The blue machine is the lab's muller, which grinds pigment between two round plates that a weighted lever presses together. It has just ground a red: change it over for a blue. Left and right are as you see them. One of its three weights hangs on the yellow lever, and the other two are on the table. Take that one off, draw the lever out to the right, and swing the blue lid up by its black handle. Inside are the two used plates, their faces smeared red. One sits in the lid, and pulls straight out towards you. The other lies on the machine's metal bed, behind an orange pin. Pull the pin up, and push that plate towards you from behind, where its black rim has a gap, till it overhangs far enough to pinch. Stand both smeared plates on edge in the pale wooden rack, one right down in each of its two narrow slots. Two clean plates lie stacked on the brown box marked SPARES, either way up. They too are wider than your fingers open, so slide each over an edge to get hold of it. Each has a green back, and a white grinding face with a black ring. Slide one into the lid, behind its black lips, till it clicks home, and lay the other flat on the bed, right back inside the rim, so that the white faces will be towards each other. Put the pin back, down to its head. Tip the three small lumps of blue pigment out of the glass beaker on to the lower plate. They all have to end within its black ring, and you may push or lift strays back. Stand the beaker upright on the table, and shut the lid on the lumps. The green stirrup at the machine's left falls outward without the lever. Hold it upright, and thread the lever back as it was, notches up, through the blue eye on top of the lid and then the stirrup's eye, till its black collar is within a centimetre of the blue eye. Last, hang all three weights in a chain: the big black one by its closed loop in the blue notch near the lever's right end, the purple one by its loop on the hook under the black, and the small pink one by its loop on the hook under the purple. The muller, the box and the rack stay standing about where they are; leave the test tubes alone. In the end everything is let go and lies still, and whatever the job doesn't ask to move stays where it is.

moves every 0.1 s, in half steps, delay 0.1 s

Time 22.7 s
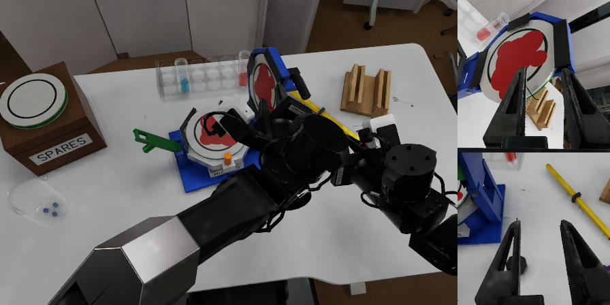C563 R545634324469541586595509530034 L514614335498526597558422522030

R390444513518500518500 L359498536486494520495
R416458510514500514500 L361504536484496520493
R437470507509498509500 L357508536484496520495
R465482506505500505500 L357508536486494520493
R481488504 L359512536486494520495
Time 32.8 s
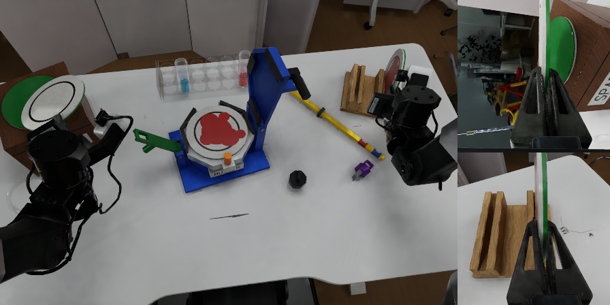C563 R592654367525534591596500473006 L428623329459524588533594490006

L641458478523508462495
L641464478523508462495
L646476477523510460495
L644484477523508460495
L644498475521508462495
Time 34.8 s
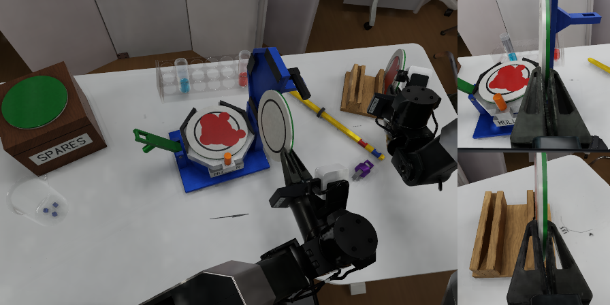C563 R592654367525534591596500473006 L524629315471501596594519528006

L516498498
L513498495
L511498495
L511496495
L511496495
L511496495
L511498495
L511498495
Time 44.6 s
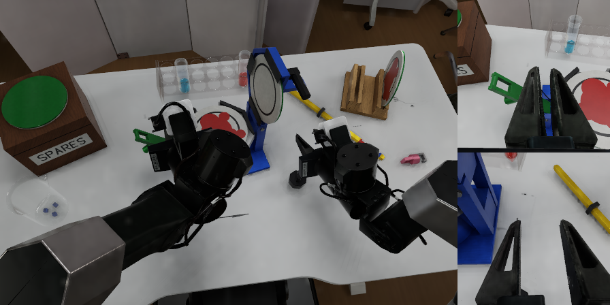C563 R536650333467539586593498536034 L471626330464532588593506535011

R371486436498430500500 L366508545489490491500
R397486450498432500500 L367512549489490493500
R420488462498434500500 L369516553489492493500
R452492480498452500500 L368516557489490493490
R474492495498470500500 L370514559491490493490
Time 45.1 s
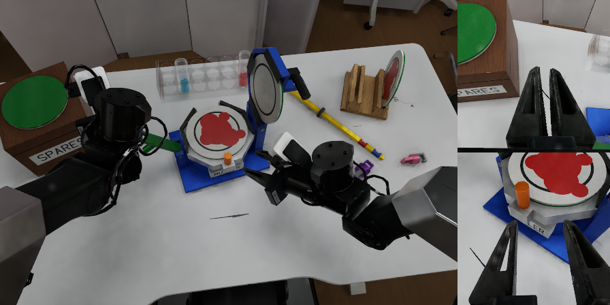C563 R509648319425542551556500583039 L441629342464544582592503539006

R490498501498484500500 L372520561491492493500
R495496505500494500500 L372522559489492493500
R500498504 L374524562489490495500
R500498504 L375522566491492495500
R500498504 L384524565493494495500
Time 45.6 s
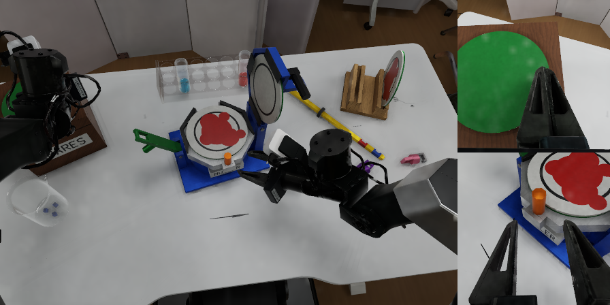C563 R507648318420543541546500589039 L412633357463553576590501543000

R500498504 L388524559493492495500
L414518546493494495500
L433512536496496496500
L463506522
L481504510
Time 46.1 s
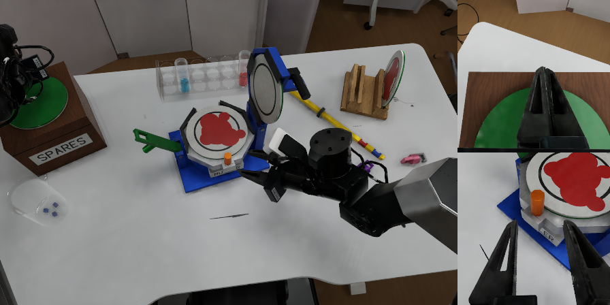C563 R507648318420542541546500589039 L391638369462559572588500547000

L494502503
hold
hold
hold
hold
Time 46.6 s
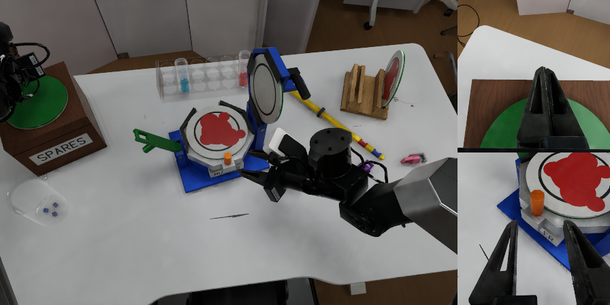C563 R507648318420542541546500589039 L390637369462558572588499547000

hold
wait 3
R479508508502500500496 L508518499
R458518515 L514536500498500500500
R454526517500500500492 L514544498
R458524515498498500494 L512538497
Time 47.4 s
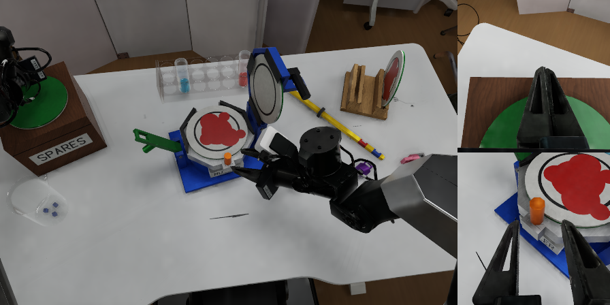C563 R503650320420543542546500589034 L390640369462559572588499547000

R473512511 L508524499
R483504506 L506516499
R494502499500502500470 L506512497
R496498500500502502470 L509510495
R498500498500500500484 L512510487
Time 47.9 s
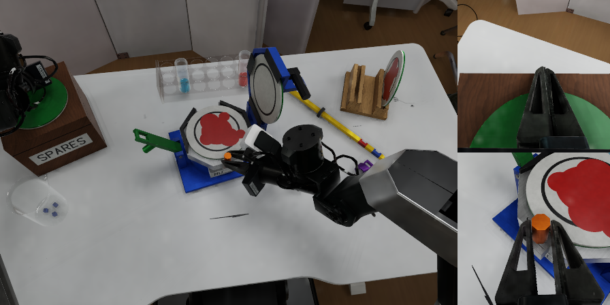C563 R498652323419542541546500589014 L391643369462558572588499547000

R500500498500500500488 L516510482
R500480498500500500488 L519510474
R500460500502500500488 L521512472
R508454497498504502490 L524512469
R519458494492510501490 L526512467
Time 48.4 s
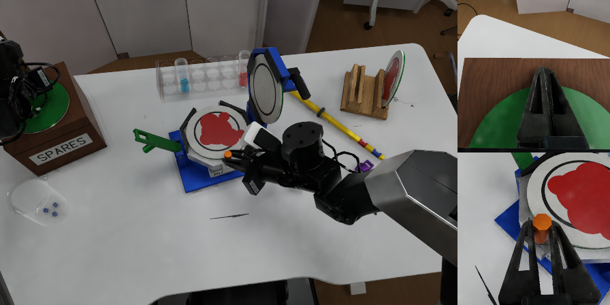C563 R498649322420543541546501589013 L393642365462557573588499547000

R548478484474522495490 L527514463
R570492472463532492490 L527516461
R582494469457538491490 L527516463
R584500470453538488490 L524516465494502499500
R583504478453540488490 L519518474494502499500
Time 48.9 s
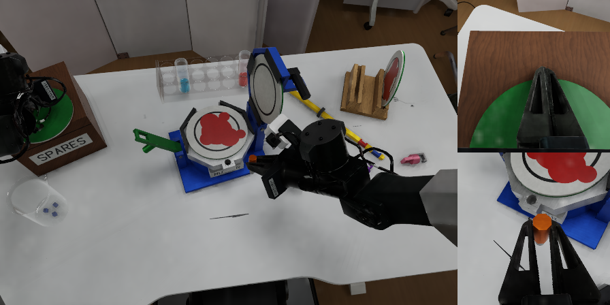C563 R512647317433561543566522571013 L397642358462557573588499547000

R579506483453540490490 L514518482
R572510488453540490490 L509490489
R572516490451540488490 L505460491498498498500
R567520498451540488490 L521452462518488486514
R562522501451542488490 L536452434537478474508
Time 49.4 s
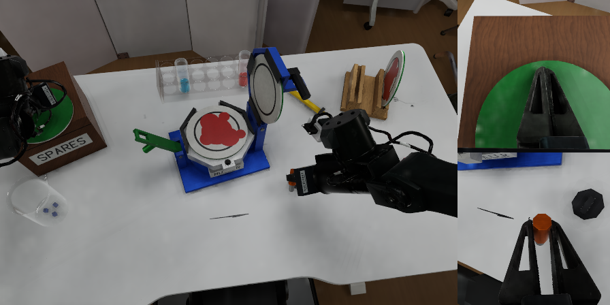C563 R531651312455584530588537529013 L398639354462558572587497549002

R558530507449542490490 L551466407546472467512
R555534509449540490490 L556478402551466462507
R552540516449542488490 L557490408553466460514
R548542520449542488490 L556494418555466460510
R541548525449540488490 L554506436557466460515
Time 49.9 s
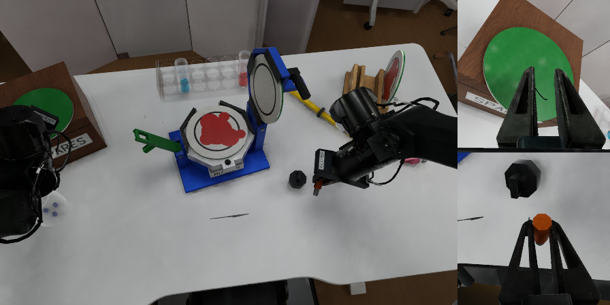C563 R545659313470595502593530478013 L408631334453536581559445559021

R539552527449540490490 L552516448555468460511
R533552530451538490490 L550530466553468460513
R531548530457536491490 L549536478553466460508
R519544524470524495490 L547542495549470463505
R514538518480516496490 L543542507544474467500
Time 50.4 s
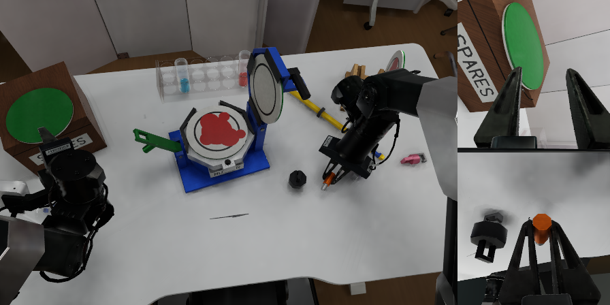C563 R554671318474592472581505442013 L417634323435515574512405530041

R505532509490508497490 L531534510533480476500
R502528502 L525526511522486484500
R500518500 L513516508513492491500
R500512496 L509508505504498496500
R500504498498500500518 L506502501
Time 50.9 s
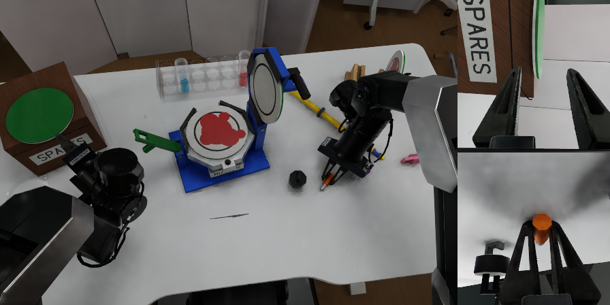C563 R555677320474591468578500438013 L422640325427511567493401509042

R500502498498500500518 L506500499
R500502500500500500513 L504500498
L504500498
hold
hold
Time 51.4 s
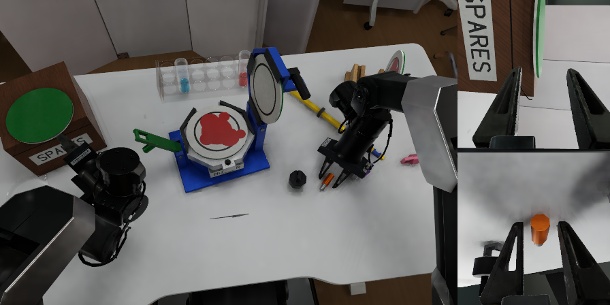C563 R555678320474591467578500438029 L423640325427511567492401508042

hold
hold
hold
hold
R507474509500500500505
R516448516500500500505
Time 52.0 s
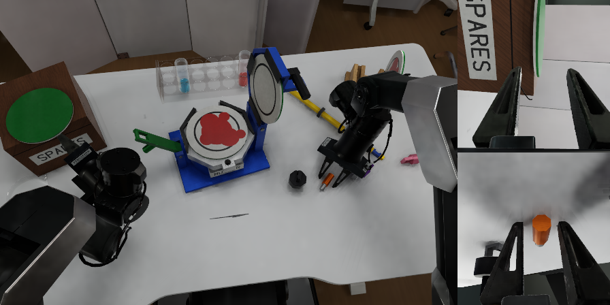C563 R555677320474591467578500438030 L423640325427511567492401508042

R505438509523488497500
R489440493543476495500
R462440465557464493492
R447444454563458491492
R430450445565456492489
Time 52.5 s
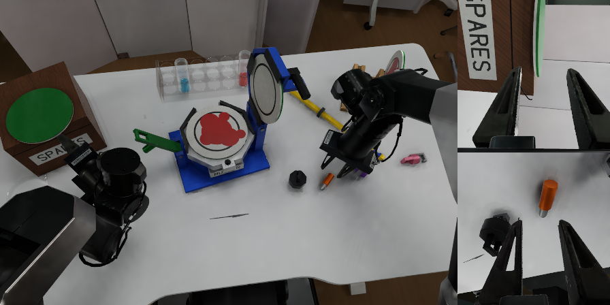C563 R552665320482598493588513454029 L423640325427511567492401508042

R422454445565458492493
R409458453565456492489
R400460462565456492492
R385468486563456491491
R376474506559458491494
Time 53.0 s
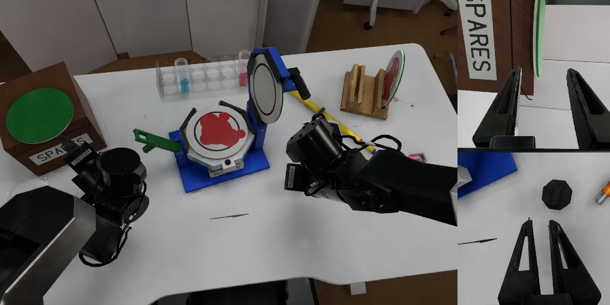C563 R531653313483587546598519500011 L423640325427511567492401508042

R381484536549466492500
R389492555541472493500
R404496583533480496495
R414498597527486497495
R427502608520490498500
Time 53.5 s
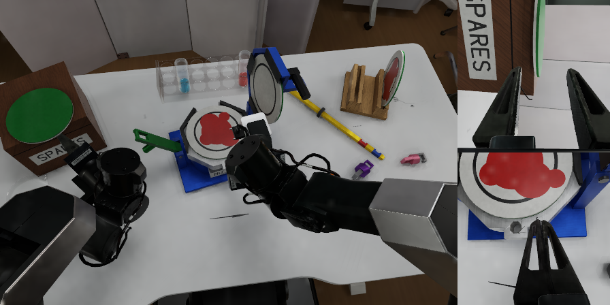C563 R504648325472565571594506532000 L423640325427511567492401508042

R436504615516492498500
R446506615510496499500
R453506611506498501500
R467508589504498498500
R476506570504500500500
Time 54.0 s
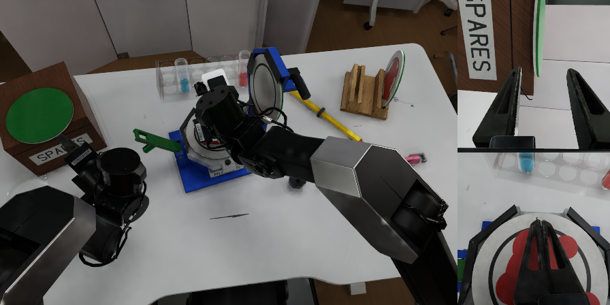C563 R489648352468557576592501538000 L423640325427511567492401508042

R485504539
R492500519
R497498506
hold
hold
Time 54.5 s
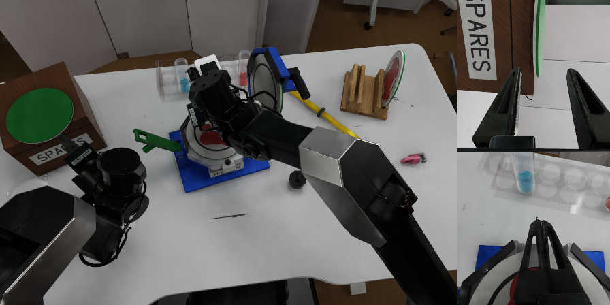C563 R486649359468555577592501538000 L423640325427511567492401508042

hold
R502518496
R503536492
R505546491
R505546491
R503530494
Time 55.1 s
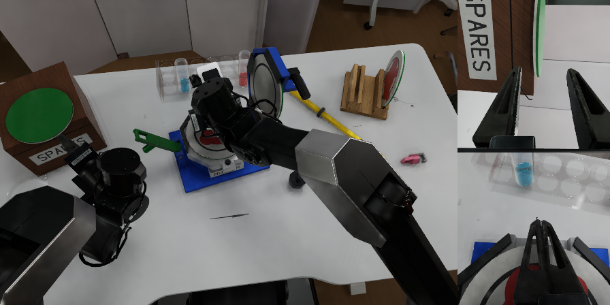C563 R487654358467555577592501538000 L423640325427511567492401508042

R502520496
R503514494
R503512492
R506512483
R509512475
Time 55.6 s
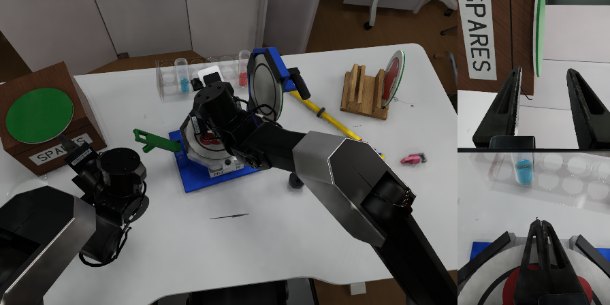C563 R487655358467554577592502538000 L423640325427511567492401508042

R510512465
R511512459
R513514455
R516514453
R516514453
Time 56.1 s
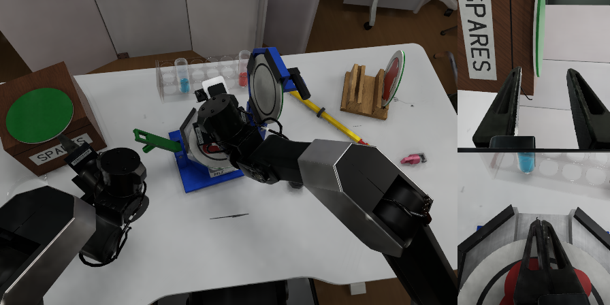C563 R489654351467553578592502538000 L423640325427511567492401508042

R516516453496498496500
R512516465496498496500
R509518477496500496500
R505490489497500494500
R505462493499500494500
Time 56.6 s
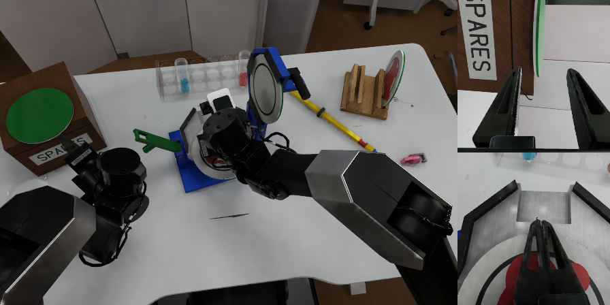C563 R491653345467554577592502539000 L423640325427511567492401508042

R527450463508498481514
R544446433518496468507
R547460405526492449507
R542478398532492433500
R528500399532490429510
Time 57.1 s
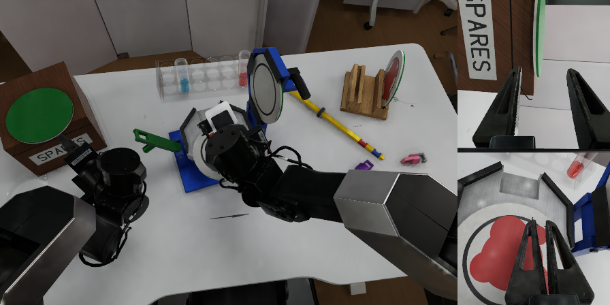C563 R500643332482550585587468538008 L423640325427511567492401508042

R517510405532490429507
R510518419532490429510
R503524424533490427508
R493534437532492429508
R486538444530492435500
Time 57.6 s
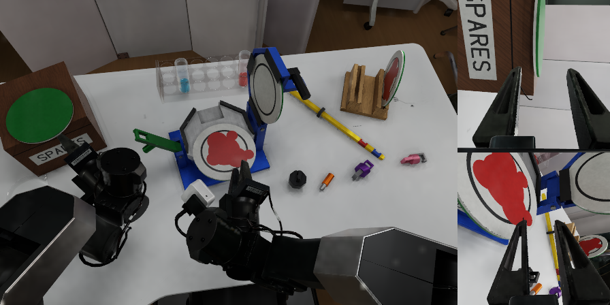C563 R504644313502526597544413523024 L423640325427511567492401508042

R480540463524494448500
R477540475519494460500
R475538491515496472500
R476538499512498479500
R484528500507500489500
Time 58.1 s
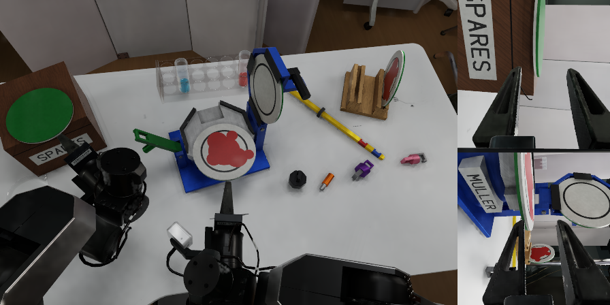C563 R498651307503506600504400505027 L423640325427511567492401508042

R492518499
R496504500
hold
hold
hold
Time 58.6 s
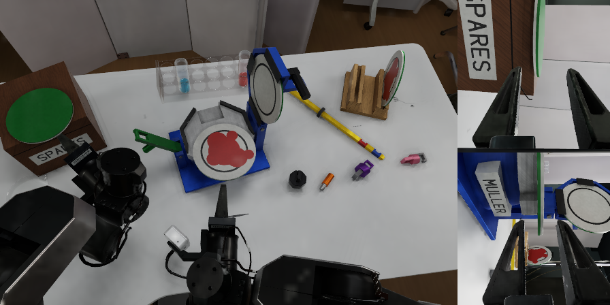C563 R497655307504504600501400504027 L423640325427511567492401508042

hold
R502498520 L492496503498506498506
R501496542 L481494506496512496506
R504498553 L473492503495514495509
R506500549 L471490503495512495506
R502500530 L473490503495512495509
R502502518 L473490505495512495507
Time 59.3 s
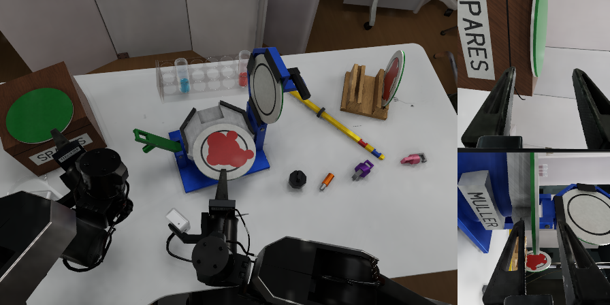C563 R497654315504503600501400503027 L420639327436516575489401512054

R501502508500500498473 L473492503494512497509
R500502504500500498473 L475492503494512497506
R500502502500500500486 L473492509496510496507
R500500502500500500495 L470490517496510496505
R502500502500500500495 L469496527
